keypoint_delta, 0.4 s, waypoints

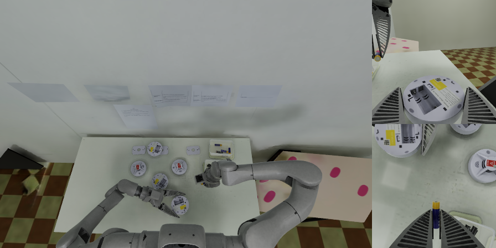R 95 1185 269, -14 99 4, -25 -7 97, 12. L -47 1223 151, 90 35 -24, -25 -1 -97, 115. Camera 1296, -1 87 48, 100 1 0

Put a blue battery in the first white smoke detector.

R465504452499498494501502485 L542513499480501486505497468
